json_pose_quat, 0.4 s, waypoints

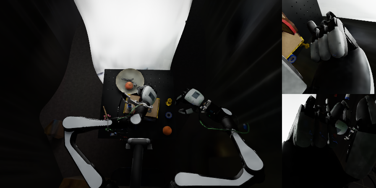R 380 -206 186, -33 81 -48, -86 -47 -21, 27, tips 40 97 68, 43 48 76, 23 76 1, 39 72 -12, 53 71 -25. L 443 14 179, 20 7 -98, 79 -60 12, 64, tips 31 -117 78, 35 -30 87, 15 -76 10, 30 -76 -4, 44 -76 -15. Camera 64 6 1184, 37 0 -93, 3 -100 1
{"right": {"position": [0.380, -0.206, 0.186], "rotation": [0.331, -0.767, 0.391, 0.385], "gripper": 0.027, "thumb": [0.040, 0.097, 0.068], "index": [0.043, 0.048, 0.076], "middle": [0.023, 0.076, 0.001], "ring": [0.039, 0.072, -0.012], "little": [0.053, 0.071, -0.025]}, "left": {"position": [0.443, 0.014, 0.179], "rotation": [0.013, 0.888, 0.448, 0.104], "gripper": 0.064, "thumb": [0.031, -0.117, 0.078], "index": [0.035, -0.030, 0.087], "middle": [0.015, -0.076, 0.010], "ring": [0.030, -0.076, -0.004], "little": [0.044, -0.076, -0.015]}}

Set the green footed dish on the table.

{"right": {"position": [0.380, -0.209, 0.188], "rotation": [0.331, -0.770, 0.394, 0.376], "gripper": 0.034, "thumb": [0.041, 0.096, 0.068], "index": [0.043, 0.049, 0.076]}, "left": {"position": [0.387, 0.005, 0.142], "rotation": [-0.068, 0.898, 0.406, 0.156], "gripper": 0.091, "thumb": [0.029, -0.127, 0.078], "index": [0.033, -0.020, 0.089]}}
